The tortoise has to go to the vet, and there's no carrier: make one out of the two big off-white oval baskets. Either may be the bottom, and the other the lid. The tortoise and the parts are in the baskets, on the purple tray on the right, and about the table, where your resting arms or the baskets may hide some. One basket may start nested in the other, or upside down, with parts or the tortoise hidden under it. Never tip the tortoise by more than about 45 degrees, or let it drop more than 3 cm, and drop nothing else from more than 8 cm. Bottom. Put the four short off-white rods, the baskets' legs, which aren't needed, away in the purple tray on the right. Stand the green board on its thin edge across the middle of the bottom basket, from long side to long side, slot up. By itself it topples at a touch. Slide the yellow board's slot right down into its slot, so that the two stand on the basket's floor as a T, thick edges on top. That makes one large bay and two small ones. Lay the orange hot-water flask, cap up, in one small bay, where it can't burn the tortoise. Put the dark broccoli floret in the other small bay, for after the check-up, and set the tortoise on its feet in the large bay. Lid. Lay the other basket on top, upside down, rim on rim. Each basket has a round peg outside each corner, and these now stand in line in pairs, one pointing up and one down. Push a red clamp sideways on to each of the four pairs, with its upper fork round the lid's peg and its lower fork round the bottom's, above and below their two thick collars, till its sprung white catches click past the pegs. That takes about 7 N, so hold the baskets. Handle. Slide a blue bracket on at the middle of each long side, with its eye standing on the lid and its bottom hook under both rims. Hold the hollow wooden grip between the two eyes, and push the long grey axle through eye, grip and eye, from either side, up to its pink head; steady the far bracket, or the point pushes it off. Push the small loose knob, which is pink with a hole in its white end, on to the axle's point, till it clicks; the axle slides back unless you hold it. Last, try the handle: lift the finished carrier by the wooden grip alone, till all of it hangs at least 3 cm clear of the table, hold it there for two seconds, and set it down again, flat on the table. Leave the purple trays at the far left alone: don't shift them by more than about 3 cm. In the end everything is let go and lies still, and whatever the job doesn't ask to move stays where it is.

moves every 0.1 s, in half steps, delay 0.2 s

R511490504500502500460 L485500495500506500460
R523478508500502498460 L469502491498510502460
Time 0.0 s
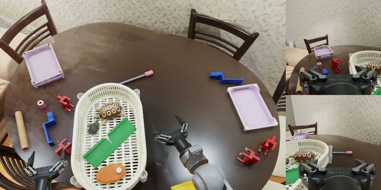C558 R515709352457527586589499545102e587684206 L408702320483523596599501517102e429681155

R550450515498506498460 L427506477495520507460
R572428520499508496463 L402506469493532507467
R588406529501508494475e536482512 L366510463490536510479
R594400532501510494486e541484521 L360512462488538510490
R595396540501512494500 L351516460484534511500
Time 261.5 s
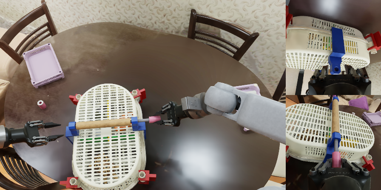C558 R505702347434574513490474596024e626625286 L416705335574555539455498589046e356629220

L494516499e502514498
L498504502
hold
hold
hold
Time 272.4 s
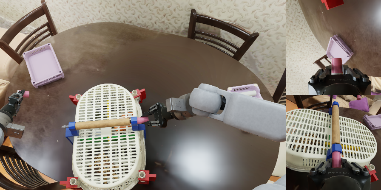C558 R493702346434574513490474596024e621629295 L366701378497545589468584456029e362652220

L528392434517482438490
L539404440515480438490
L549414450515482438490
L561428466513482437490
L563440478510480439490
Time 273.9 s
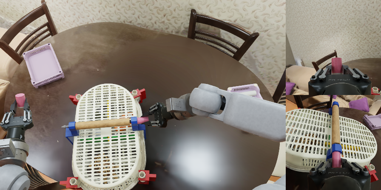C558 R493702346434574513490474596024e621629295 L388669350473515595596505527029e378672194

L520488469517472438490
L522502477517472438490
L524526492515472438490e624582533
L530542505515472438490e631574541
L531562509515470438490
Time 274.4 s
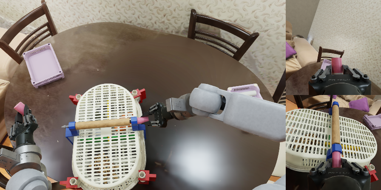C558 R493702346434574513490474596024e621629295 L391670344459521589576454546029e400692195

L531574509513470437490
L534586494506470440490
L534590479502470443490e556510505
L530580477500476455490e517502497
L522564479498482467490
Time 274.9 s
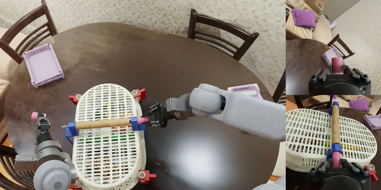C558 R493702346434574513490474596024e621629295 L399691342452541577517418555029e431704203

L517544485498488477490
L510526490500492486490e476496498
L501510494501494494490e462496500
hold
L501494504
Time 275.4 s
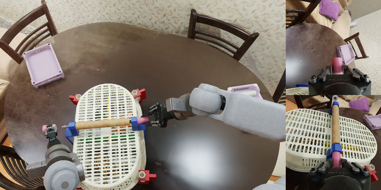C558 R493702346434574513490474596024e621629295 L403702338452551571496418556029e433705202

L500496502
L500496502
L500496502
L500496502
L500496502
L500496502
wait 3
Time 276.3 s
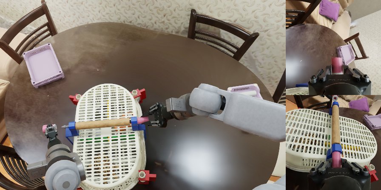C558 R493702346434574513490474596024e621629295 L403701338452551572496417556029e430704202

hold
L510502502
L522504504
L530506505e466496510
L528506505e455496513
L526502504
L526502502
L524502502
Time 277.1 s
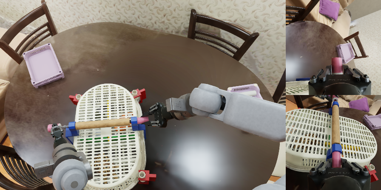C558 R493702346434574513490474596024e621629295 L408702339452551572496417556029e427704204

L524502504e496500511
L524502504e494500511
L524502502
L522502502
L524504502
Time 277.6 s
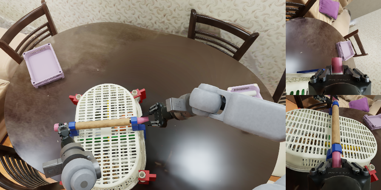C558 R493702346434574513490474596024e621629295 L414702340451550571496417556029e428704206

L516504501
L506504501
hold
hold
hold
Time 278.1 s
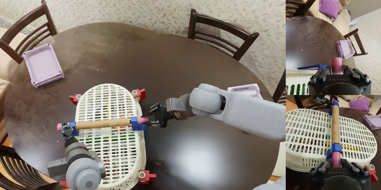C558 R493702346434574513490474596024e620629295 L417702340452551571496417556029e429705207

hold
R500500500500500498520 L502502500500500498520
R500500500500500498520 L502500500500500498520
R502500500500500498517 L502500500500500500517
R507502505500502498505 L498500500500500502505
R507502505
R507502505
R507502507
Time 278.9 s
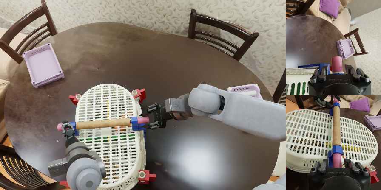C558 R492702345434574512489474596042e621628294 L417702340452551572496417556047e430705206

R515492505 L504490487
R524484504 L512482476
R540466501 L529470458
R551452499 L540460446
R553448501 L545462449503504496500
R549454500 L542468458503506494500
R536468502 L544486479510518491500e491488444
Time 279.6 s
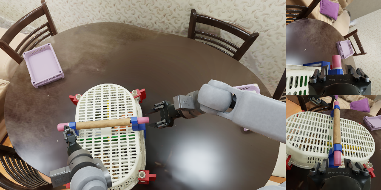C558 R500693343434574512489474596042e625625288 L424695330452550572496417556047e431704201

R524480504 L551500499516530487500e456476424
R513492504 L549510500519534485500
R509498506 L554508505523538486500
R507500505 L558512506523540486500
R507500505 L558516506523542484500e447448428
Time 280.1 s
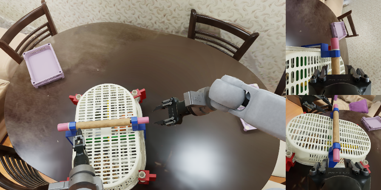C558 R504688343434574512489474596042e627623282 L440695330481542589499410543047e422698185

R507500505 L548518504520536487500e466460448
R507502505 L536520502516528491500
R506502503 L526516502509520493500
R504500503 L512512502505512497500
L504504501502506498500
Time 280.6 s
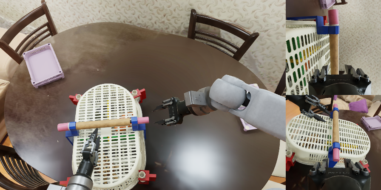C558 R505688343434574513489474596042e628623282 L453697331514526595499404527047e410688173

hold
hold
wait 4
R514504502 L504504513
R528506503 L506508525
R562512506 L513514545
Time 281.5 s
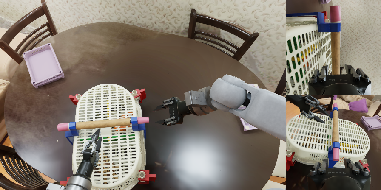C558 R506688343434574513489474596042e628622280 L454698332517525595499403526047e409689175

R588518507 L516518560
R604522512 L513516555
R604522512 L509514544
R590520509 L506512534
R574516509 L507510530
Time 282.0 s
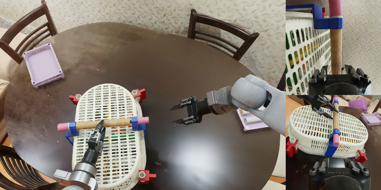C558 R524690345434574513489473596042e632619270 L456701343517525595499403526047e412695185

R546512504 L506508523e517514519
R530510503 L505506519e518510515
R513506498 L500502510
R505504497 L499498504
R499504496
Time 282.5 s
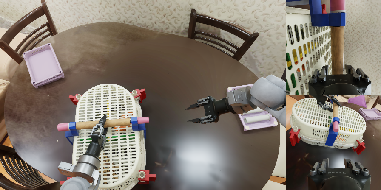C558 R538693347434574514490473596042e633616263 L458703349517525595499403526047e415698190

R499504496
R499504496
R499504496
R499504496
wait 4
L500500500500500500460
L500500500500500500460
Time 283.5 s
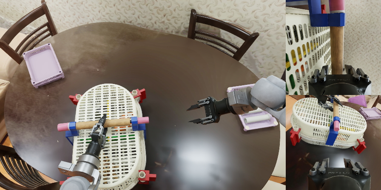C558 R538693347434574513490474596042e633616262 L458703349517525595499403526047e415698191

L500500500500500500464
L500502500500500500471
L500502500500500500471
L500502500500500500471
hold
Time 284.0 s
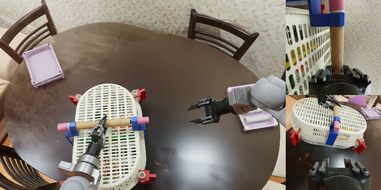C558 R538693347434574513490474596042e633616262 L458703349517525595499403526030e415698191

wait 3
L500498500
L500496500
L500490500
L500486500
L500480502
L500478502
L500470502
L500460502
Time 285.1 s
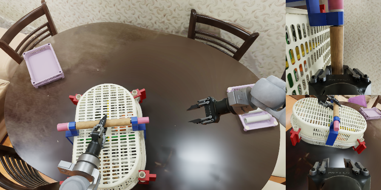C558 R538693347434574513490474596042e633616262 L458702349517527595499404527030e415698191

L497450504
L499440506508500499490
L497430508510498500490
L496420510512498500490
L498414510513500498490
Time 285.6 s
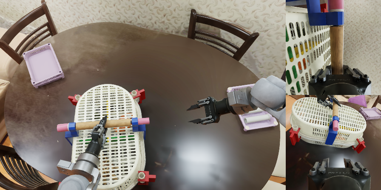C558 R538693347434574513490474596042e633616262 L458701348517531594499405532030e415699192

L500412510513500498490
L498414510514500498490
L496416510514500498490
L497418508513500498490
L499418508513500498490e509508520
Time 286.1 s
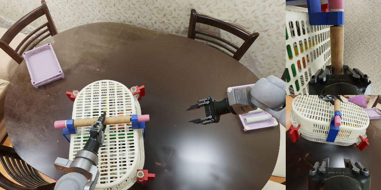C558 R538693347434574513490474596042e633616262 L458694348517531594499405532030e415699195

L499420508513498498490e509508518
L497424508512498500490
L499434508512500500490
L501442506514500498490
L499448506513500498490
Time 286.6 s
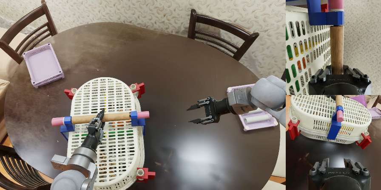C558 R538693347434574513490474596042e633616262 L458688349516531594499405532030e415700197

L499450506513500498490
L499452506512500500490
L497452506512500500490
L499452506513500498490
L499450506511500498490
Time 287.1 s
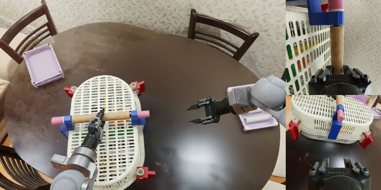C558 R538693347434574513490474596042e633616262 L458688349517531594499405531030e415700198

L497452506510500500490
L497452506512500500490
L497448508512498500490
L497448508513498498490
L499450506513500498490
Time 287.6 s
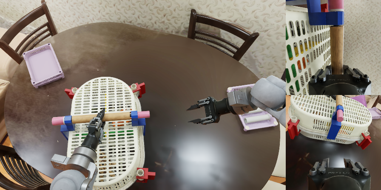C558 R538693347434574513490474596042e633616262 L458688349517531594499405531030e415700198

L500500500500500500490
L500500500
L500488502
L499456508513500498490
L499450508513500498490
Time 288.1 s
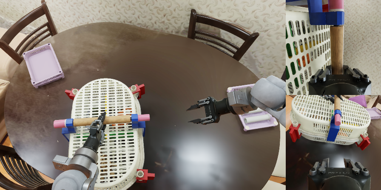C558 R538693347434574513490474596042e633616262 L458694348516536592500407537030e415700197

L499454506510500500490
L497456506510500500490
L497452508512500500490
L499450508513500498490
L499450508513500498490
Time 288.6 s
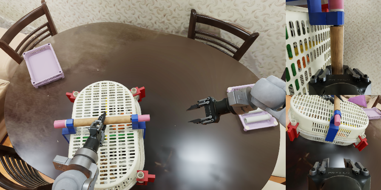C558 R538693347434574513490474596042e633616262 L458694348517536592500407536030e415700197

L497452508513500498490
L497452508512498500490
L497454508510498500490
L499454508511500498490
L501452508513500498490
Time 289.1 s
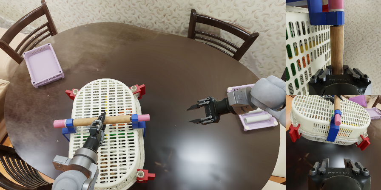C558 R538693347434574513490474596042e633616262 L458694348516536592500407536030e415700197

L498450510512500500490
L497452508512500500490
L499454508510500500490
L499452508511500498490
L499452508513500498490
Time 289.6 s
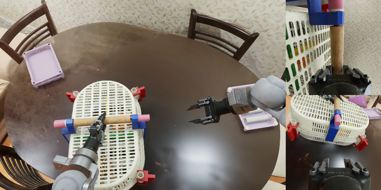C558 R538693347434574513490474596042e633616262 L458694348517536592500407536030e415700197

L496450510512498500490
L497452508512498500490
L499454508511500498490
L501452508511500498490
L499452508512500500490
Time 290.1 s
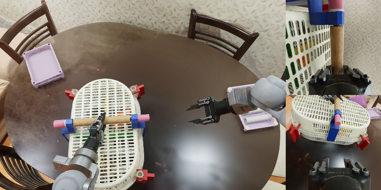C558 R538693347434574513490474596042e633616262 L458694348517536592499407536030e415700197

L497452508512500500490
L499452508513500498490
L499452508513500498490
L497452508512500500490
L497454508510498500490
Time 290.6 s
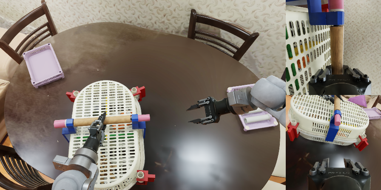C558 R538693347434574513490474596042e633616262 L459693348517535592499407536030e415700197

L497454508510498500490
L499452508511500498490
L501450508513500498490
L499450508512500500490
L499450508512500500490
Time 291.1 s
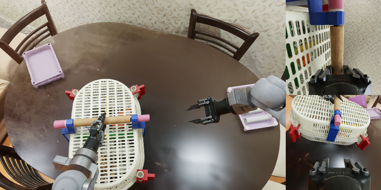C558 R538693347434574513490474596042e633616262 L458694348517536592499407537030e415700197

L499452508513500498490
L499452508513500498490
L497452508512500500490
L497454508510500500490
L497454508510500500490
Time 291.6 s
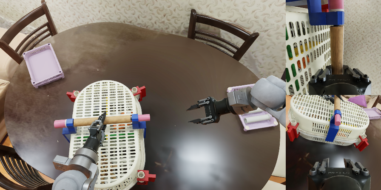C558 R538693347434574513490474596042e633616262 L459694348517535592499407536030e415700197

L497452508512500500490
L496450510513498498490
L496450510513498498490
L497452508513500498490
L499452508512500500490
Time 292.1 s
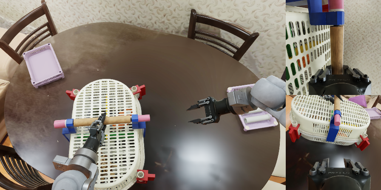C558 R538693347434574513490474596042e633616262 L458694348517535592499407536030e415700197

L497454508510500500490
L499454508510500500490
L496452510512498500490
L496452510513498498490
L499452508511500498490
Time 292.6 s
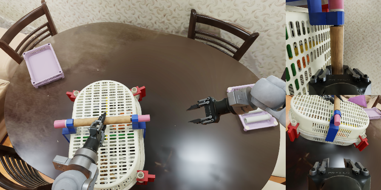C558 R538693347434574513490474596042e633616262 L458694348517536592500407536030e415700197

L499452508511500498490
L499452508512500500490
L496450510512500500490
L499450508513500498490
L499452508513500498490
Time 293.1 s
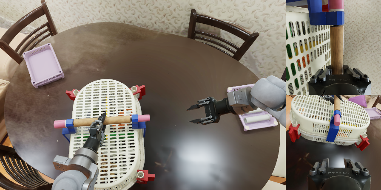C558 R538693347434574513490474596042e633616262 L458694348517536592500407536030e415700197

L497452508512498500490
L497454508510498500490
L499454508511500498490
L501452508513500498490
L499450508512500500490
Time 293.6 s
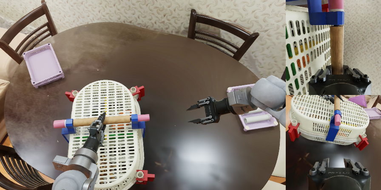C558 R538693347434574513490474596042e633616262 L458694348517536592499407537030e415700197

L497454508510500500490
L497454508510500500490
L496450510513500498490
L496450510513500498490
L496452510512498500490
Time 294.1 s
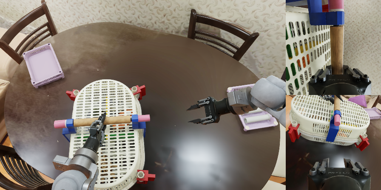C558 R538693347434574513490474596042e633616262 L459694348517536592499407536030e415700197

L497454508512498500490
L499454508511500498490
L499454508511500498490
L499452508512500500490
L497452508512500500490
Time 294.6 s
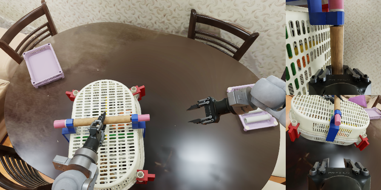C558 R538693347434574513490474596042e633616262 L459694348517535592499407536030e415700197

L499454508512500500490
L499454508510500500490
L499454508511500498490
L499452508513500498490
L499450508512498500490
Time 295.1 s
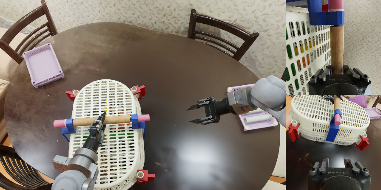C558 R538693347434574513490474596042e633616262 L458694348517536592499407537030e415700197

L497454508510498500490
L499454508511500498490
L499450508513500498490
L499450508512500500490
L497452508512500500490
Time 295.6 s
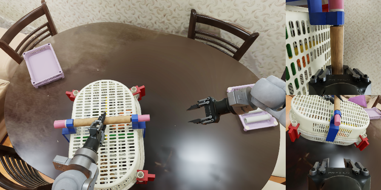C558 R538693347434574513490474596042e633616262 L459694348517536592499407536030e415700197

L499452508513500498490
L499452508513500498490
L497454508512500500490
L497454508510498500490
L497454508510498500490
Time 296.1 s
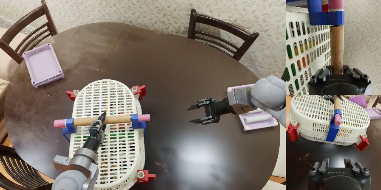C558 R538693347434574513490474596042e633616262 L459693348517535592499407536030e415700197

L499454508511500498490
L501450508513500498490
L499450508512500500490
L499452508512500500490
L499452508513500498490
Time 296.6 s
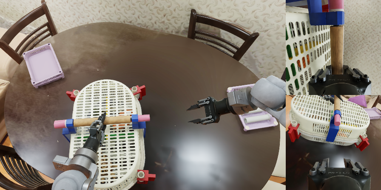C558 R538693347434574513490474596042e633616262 L458694348517536592499407536030e415700197

L499452508513500498490
L497454508512500500490
L497454508510500500490
L497454508510498500490
L497454508510498500490
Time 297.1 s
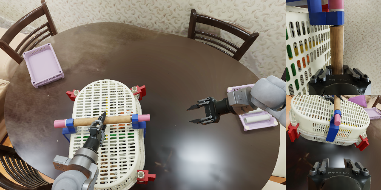C558 R538693347434574513490474596042e633616262 L459694348517535592499407536030e415700197

L499450508513500498490
L501450508513500498490
L499450508513500498490
L499452508512500500490
L497452508512500500490
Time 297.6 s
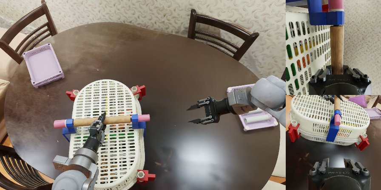C558 R538693347434574513490474596042e633616262 L458694348517536592499407536030e415700198

L496428510511500498490
L498402512507500495490
L496388513511498496490
L496392513515498496490
L497414508511500496490
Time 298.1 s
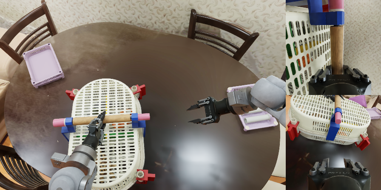C558 R538693347434574513490474596042e633616262 L458687348517537591498408538030e415701202

L497420508509500495490
L496416510511498498490
L496416510511498498490
L497420508511500498490e483496540
L497422506511500496490e479494537
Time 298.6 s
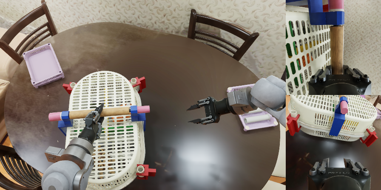C558 R538693347434574513490474596042e633616262 L458679349518539590497409540030e415702210

L497436506513498498490
L499450504512500500490
L500458502510500500490
L499456504510500500490
L497456506512500500490
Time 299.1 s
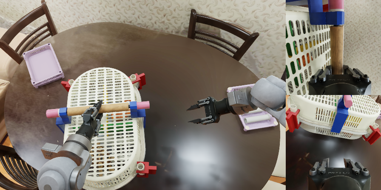C558 R538693347434574513490474596042e633616262 L458674349518539590495409540030e413701215

L497454506513498498490
L497456504511498498490
L497458504510500500490
L499458504510500500490
L497456504512500500490
